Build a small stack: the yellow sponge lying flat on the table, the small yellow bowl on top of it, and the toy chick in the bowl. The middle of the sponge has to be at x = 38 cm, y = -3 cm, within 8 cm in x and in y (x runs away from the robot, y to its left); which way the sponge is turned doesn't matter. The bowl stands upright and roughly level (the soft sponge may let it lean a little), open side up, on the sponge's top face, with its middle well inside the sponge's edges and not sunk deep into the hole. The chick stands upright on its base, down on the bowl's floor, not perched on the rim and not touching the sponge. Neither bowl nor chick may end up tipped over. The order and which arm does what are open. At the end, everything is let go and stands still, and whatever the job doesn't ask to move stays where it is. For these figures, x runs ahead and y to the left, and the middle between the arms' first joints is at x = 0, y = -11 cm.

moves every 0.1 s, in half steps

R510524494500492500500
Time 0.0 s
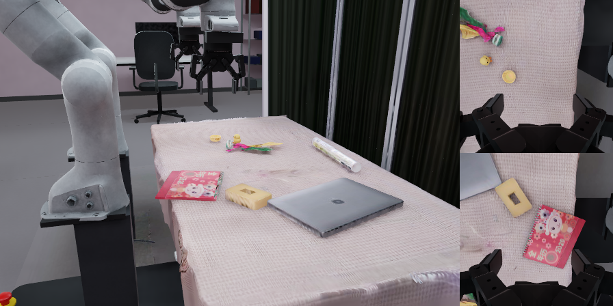C519 R490549510498600501403499475085e377463480 L460547630500600501403501477085e345463602

R521548489500486500500
R531574481500478500500
R537596474500474502500
R538604470498472501500
R538606472498470501500
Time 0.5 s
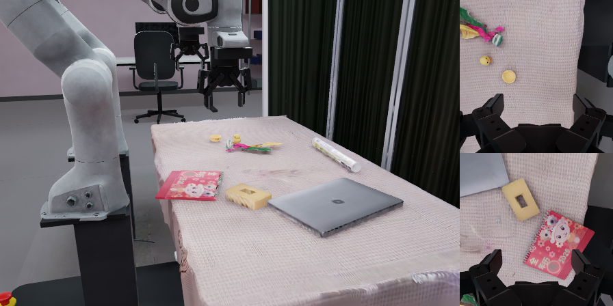C519 R495560507500600502407501464085e384460481 L460547630500600501403501477085e345463602

R538606472498470501500
R537606474498468501500
R537606474498468501500
R539606477496468501500
R539608477496468501500
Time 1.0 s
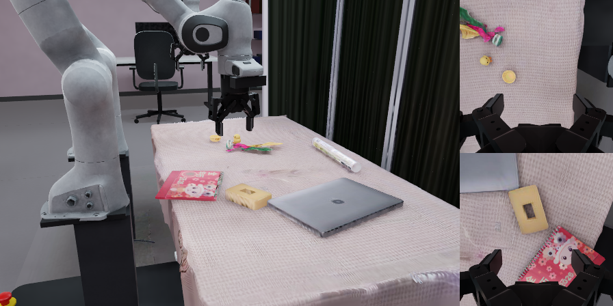C519 R502576503501600502414501448085e399456484 L460547630500600501403501477085e345463602

R537608476495468503500
R535610476497468503500
R535608476497468503500
R527582482498476501500
R526574486498480501500
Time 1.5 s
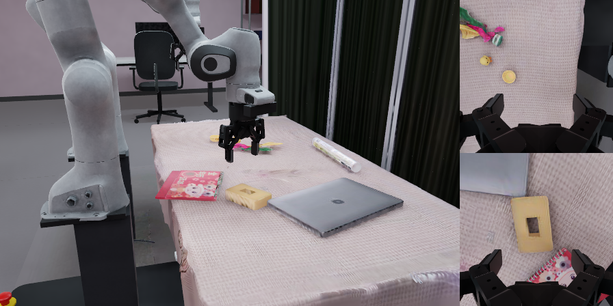C519 R507593499500600501424501435085e417455487 L460547630500600501403501477085e345463602

R525564490498482501500
R524560494500482502500
R522556493500484502500
R518548494500488502500
R514542495500492502500
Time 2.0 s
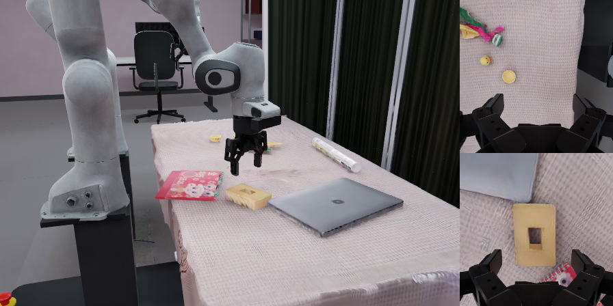C519 R510601498501600500430500428085e427456490 L460547630500600501403501477085e345463602

R511536497
R509534498
R509532498
R509534498
R506534500
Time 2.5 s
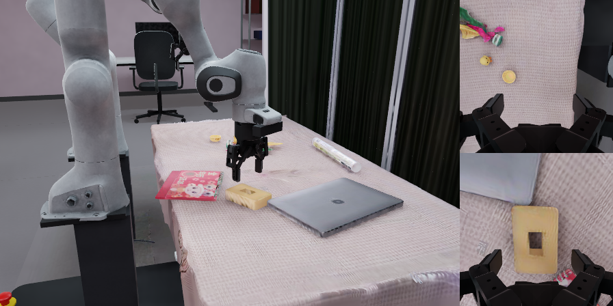C519 R510605498500600500431500428085e432458492 L460547630500600501403501477085e345463602

R506528500
R504522499
R506516500
R506512500
R504512501
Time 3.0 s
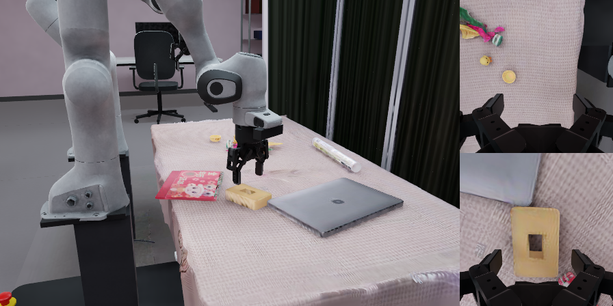C519 R511606498500600499431500428085e434458492 L460547630500600501403501477085e345463602

R504512501
R502512500
R502512500
R502512500
R502512500
R502512500
R502510499
R502508499
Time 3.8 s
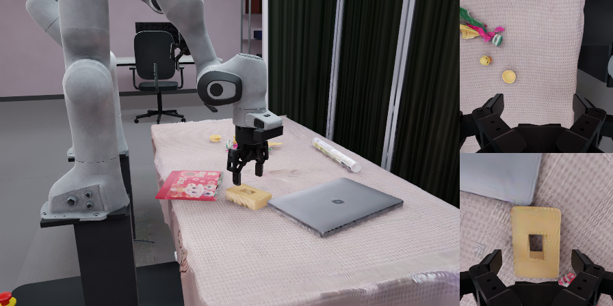C519 R511607498500600500431500427085e435458493 L460547630500600501403501477085e345463602

R502504499
R502502499
hold
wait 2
R500514500500498500500
R500526500
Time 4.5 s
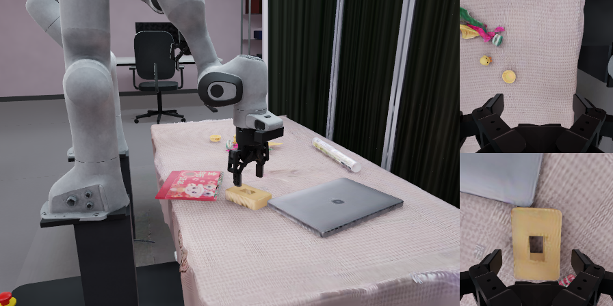C519 R511608498500600500432500427085e436459493 L460547630500600501403501477085e345463602

R500534500
R498536501
R500530502
R501524504
R503520505
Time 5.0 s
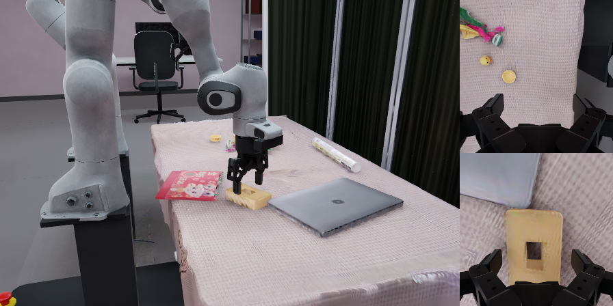C519 R511613497500600499432499427085e441461495 L460547630500600501403501477085e345463602

R502520507
R500520506
R500518506
R500514506
R500508506
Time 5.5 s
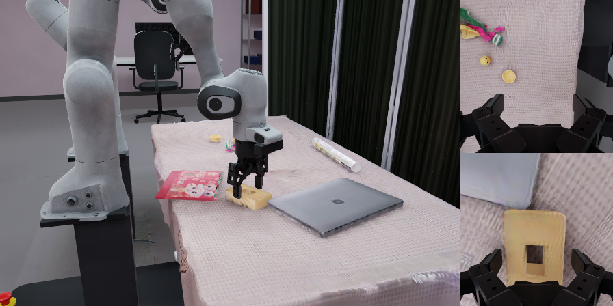C519 R511616497500600499432499427085e444462496 L460547630500600501403501477085e345463602

R501504504
R501500504
R501500504
R501500504
R501500504
R501500504
R499500504
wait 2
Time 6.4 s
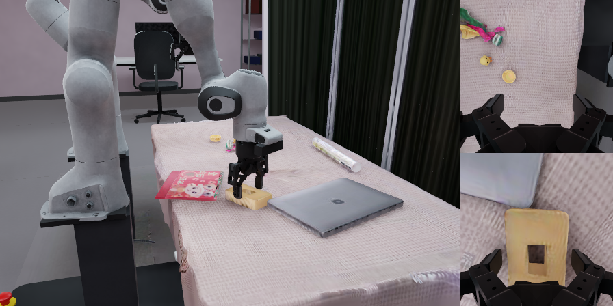C519 R511617498500600499432499426085e445463496 L460547630500600501403501477085e345463602

hold
hold
R500500500502500500481
R500500500502500500481
R500500500500500500485
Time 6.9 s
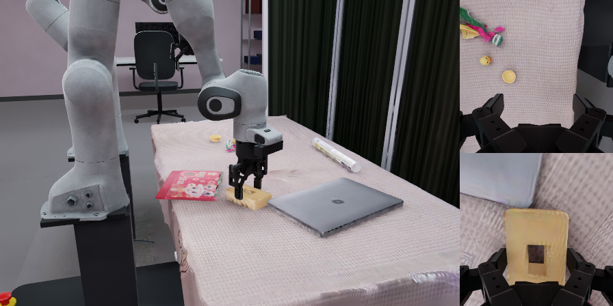C519 R511617498500600500432500427069e445462496 L460547630500600501403501477085e345463602

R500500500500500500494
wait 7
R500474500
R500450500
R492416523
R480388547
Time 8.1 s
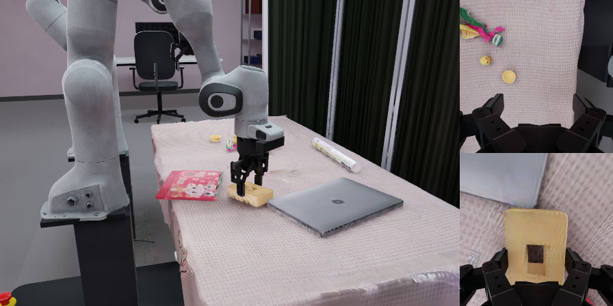C519 R512613499500600500433500426066e442461495 L460547630500600501403501477085e345463602

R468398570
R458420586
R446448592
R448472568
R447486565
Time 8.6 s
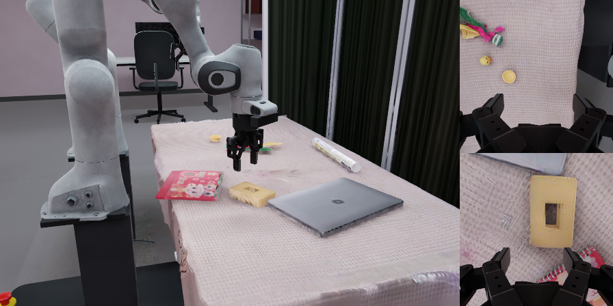C519 R509602515501600502433502426066e430457494 L460547630500600501403501477085e345463602

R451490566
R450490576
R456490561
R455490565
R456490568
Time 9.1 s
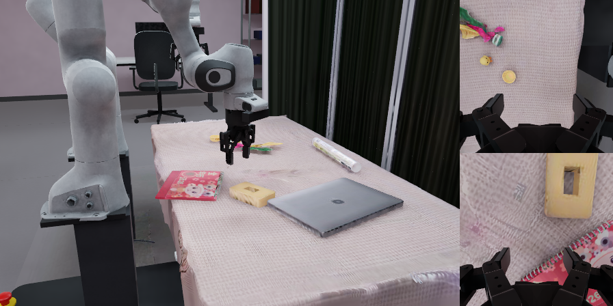C519 R504602527501600502433502425066e428457497 L460547630500600501403501477085e345463602

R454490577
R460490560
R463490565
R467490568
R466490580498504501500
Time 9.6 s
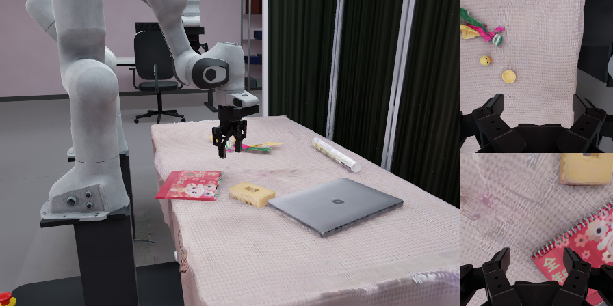C519 R498601542501600502434502425066e427457499 L460547630500600501403501477085e345463602

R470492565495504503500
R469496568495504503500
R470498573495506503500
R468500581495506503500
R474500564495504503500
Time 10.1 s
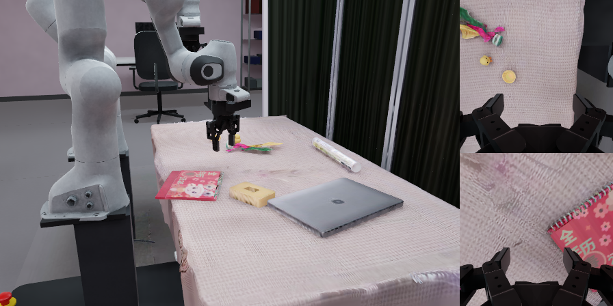C519 R493600557501600503434503425066e427457503 L460547630500600501403501477085e345463602

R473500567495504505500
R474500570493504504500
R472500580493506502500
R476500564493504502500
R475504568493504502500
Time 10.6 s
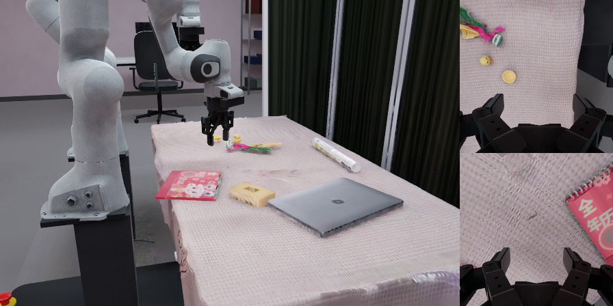C519 R488600571500600503433503425066e429459508 L460547630500600501403501477085e345463602

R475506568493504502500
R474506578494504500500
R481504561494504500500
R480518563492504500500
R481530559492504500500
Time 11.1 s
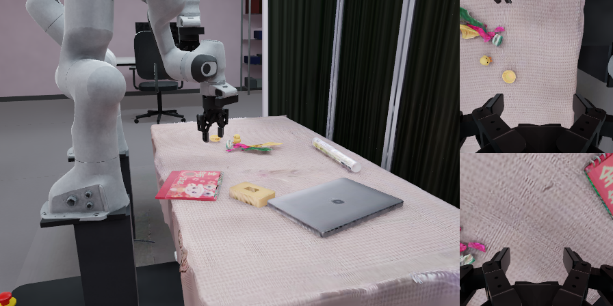C519 R483602584500600504433503426066e432461513 L460547630500600501403501477085e345463602

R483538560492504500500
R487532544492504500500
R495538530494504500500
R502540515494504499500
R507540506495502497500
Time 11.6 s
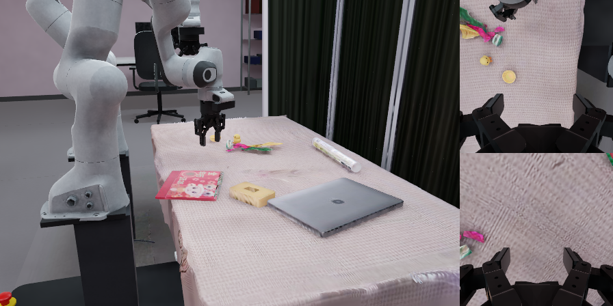C519 R480608591498600502433500426066e437465520 L460547630500600501403501477085e345463602

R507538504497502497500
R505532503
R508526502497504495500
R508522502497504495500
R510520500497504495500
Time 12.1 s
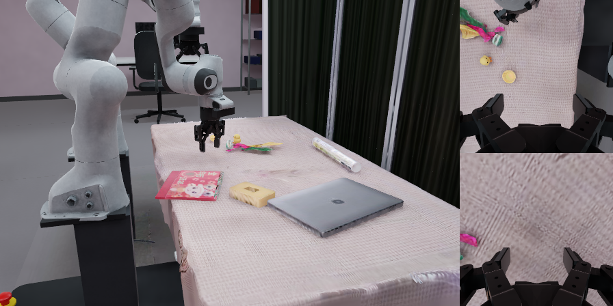C519 R479614592498600502433500426066e440468523 L460547630500600501403501477085e345463602

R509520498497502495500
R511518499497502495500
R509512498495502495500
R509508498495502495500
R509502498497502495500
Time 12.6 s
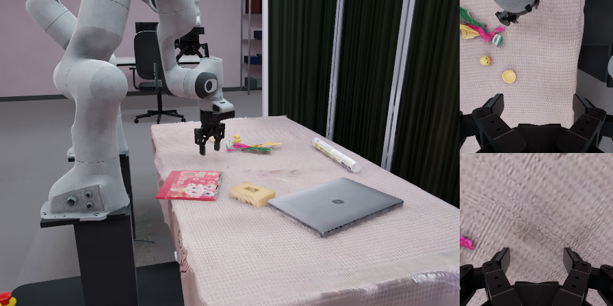C519 R479616592497600501433499426066e441469524 L460547630500600501403501477085e345463602

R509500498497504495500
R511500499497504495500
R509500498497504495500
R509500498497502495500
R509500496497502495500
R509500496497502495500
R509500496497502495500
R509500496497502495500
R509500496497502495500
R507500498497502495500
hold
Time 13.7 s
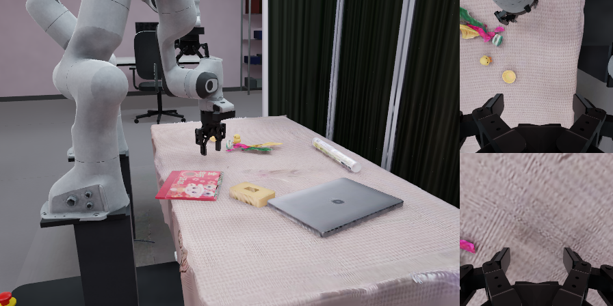C519 R481617592499600500433500426066e441469525 L460547630500600501403501477085e345463602

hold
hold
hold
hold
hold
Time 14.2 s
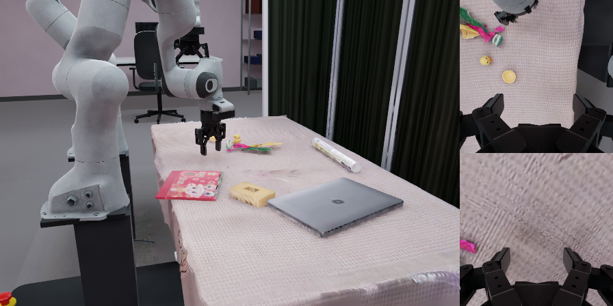C519 R481617592500600500432500426066e441469525 L460547630500600501403501477085e345463602

R500470500
R500440500
R508426475500500500519
R513418446498500501519
R515422421497500503515
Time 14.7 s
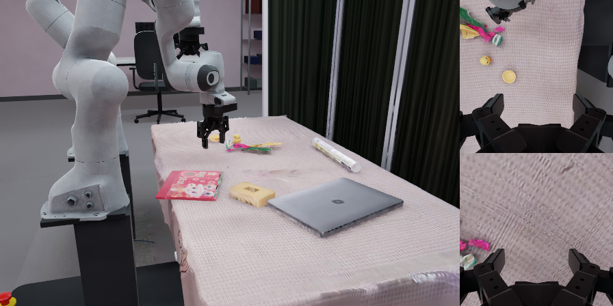C519 R484609591502600500432502427082e438466521 L460547630500600501403501477085e345463602

R515442399499498504507
R511458387499498506500
R511470381499496506500
R504478402499496506500
R503482404501496504500
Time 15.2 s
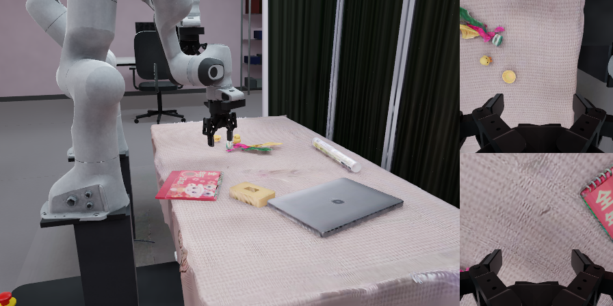C519 R490604575502600499431501428085e434462512 L460547630500600501403501477085e345463602

R505482404501496504500
R509484397501496504500
R508484411
R510486410
R510486410503496503500
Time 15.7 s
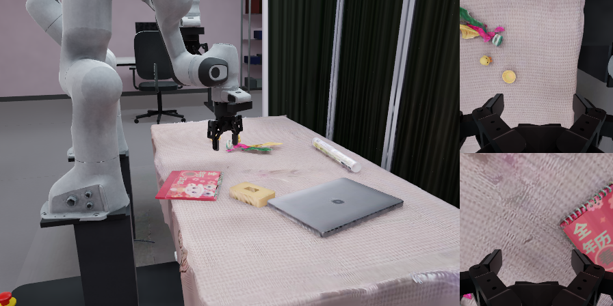C519 R495603560501600498431499427085e432460507 L460547630500600501403501477085e345463602

R512488402503496503500
R508488418504496501500
R509488416504496501500
R509490414506496501500
R511490404506496501500
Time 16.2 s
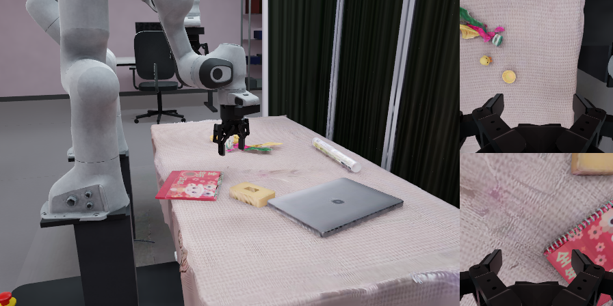C519 R500603547501600498431499427085e431458503 L460547630500600501403501477085e345463602

R508492419506496501500
R509492416504496501500
R509492416504496501500
R512494408504496501500
R509494424504496501500
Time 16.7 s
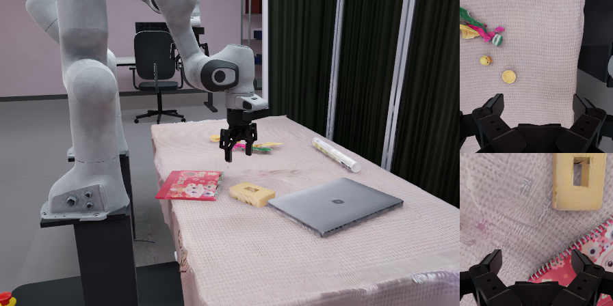C519 R505603532500600498431499427085e431458499 L460547630500600501403501477085e345463602

R510496420504496501500
R510498418504494501500
R514498411504494501500
R509498424504496501500
R507502430504496501500
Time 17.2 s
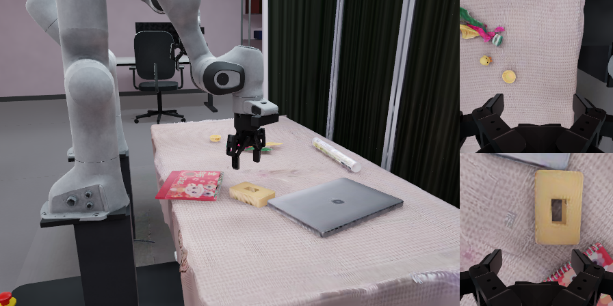C519 R510603516500600498431498427085e432458496 L460547630500600501403501477085e345463602

R505506439504496501500
R505508446504494501500
R504510451504494501500
R504512460504496501500
R502514467506496501500
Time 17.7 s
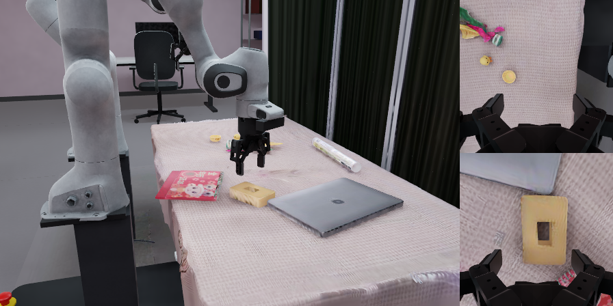C519 R513604507500600498432499427085e433458494 L460547630500600501403501477085e345463602

R500516475506496501500
R501516480504496501500
R500516482
R502516484
R502516482
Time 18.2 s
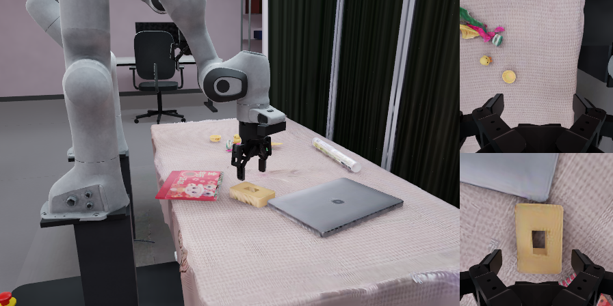C519 R514606503501600498432499427085e436459494 L460547630500600501403501477085e345463602

R502512484
R501510488
R500506494
R499504498506496501500
R499502498506496501500
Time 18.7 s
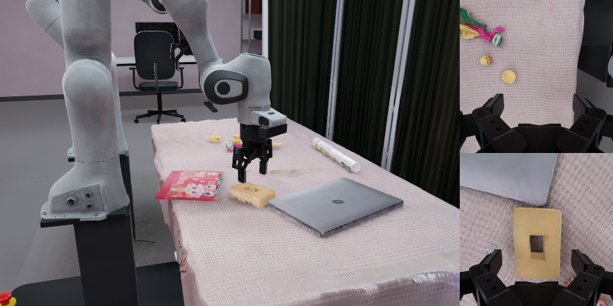C519 R514607502500600498432499427085e437459494 L460547630500600501403501477085e345463602

R499502498
R497502497
R497504497
R497504497
R497504497
R497504497
R496502499
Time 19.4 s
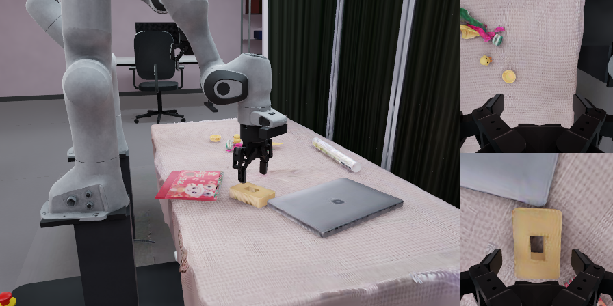C519 R514607502500600499432499426085e437459494 L460547630500600501403501477085e345463602

R496502499
hold
R497502503
R497502503
R497502503
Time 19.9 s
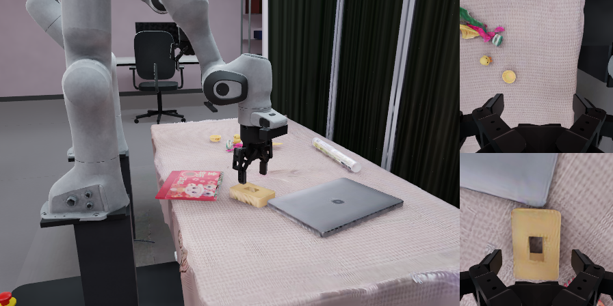C519 R514607501500600500433500426085e437459494 L460547630500600501403501477085e345463602

R497500503
R497516503
R497530503
R497540503
R497542503
R497534503
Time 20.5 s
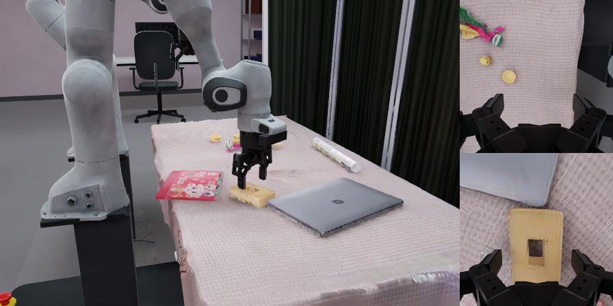C519 R514612501500600500433500426085e441461495 L460547630500600501403501477085e345463602

R499526504
R501520504
R503518503
R503520503
R503522503
